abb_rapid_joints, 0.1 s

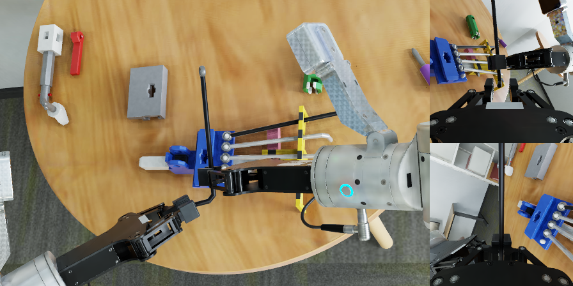R joints 59 32 -90 -60 101 30 41, 459 -1 99, 7 93 -35, 38 -35 -85, 4. L joints -18 46 58 -97 -87 0 -7, 419 27 106, 57 -76 -31, -36 -57 74, 18. Camera 309 -208 715, 28 31 -91, 10 -95 -29
T_ROB_R: MoveAbsJ [59.3,32.4,-89.8,-60.0,101.2,30.5,40.9], vmax, fine, tool0;
T_ROB_R: g_MoveTo 4.3;
T_ROB_L: MoveAbsJ [-17.6,46.4,58.4,-97.3,-87.3,0.0,-6.6], vmax, fine, tool0;
T_ROB_L: g_MoveTo 17.7;

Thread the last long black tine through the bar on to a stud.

T_ROB_R: MoveAbsJ [59.2,34.6,-89.7,-63.7,100.2,27.4,38.8], vmax, fine, tool0;
T_ROB_R: g_MoveTo 0.0;
T_ROB_L: MoveAbsJ [-17.4,49.8,57.7,-100.5,-87.5,1.2,-3.1], vmax, fine, tool0;
T_ROB_L: g_MoveTo 18.2;
